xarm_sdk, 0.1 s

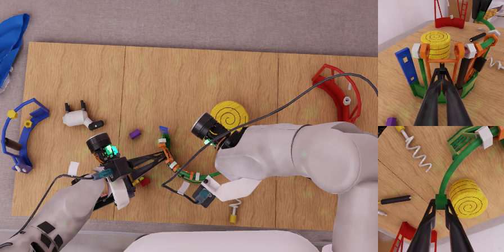R 239 -52 134, -1 0 -100, 67 74 -1, 11. L 256 74 102, 40 -90 -16, -91 -41 0, 4. Camera 141 26 1058, 18 0 -98, -3 -100 0
right.set_servo_cartesian([239.3, -52.0, 134.3, -179.3, -0.5, 138.0])
right.set_gripper_position(230)
left.set_servo_cartesian([255.7, 73.8, 102.0, 178.7, -80.9, -64.5])
left.set_gripper_position(86)

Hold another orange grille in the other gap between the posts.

right.set_servo_cartesian([239.4, -51.9, 134.2, -179.3, -0.5, 138.1])
right.set_gripper_position(0)
left.set_servo_cartesian([255.7, 72.9, 99.1, 178.7, -81.0, -64.6])
left.set_gripper_position(0)
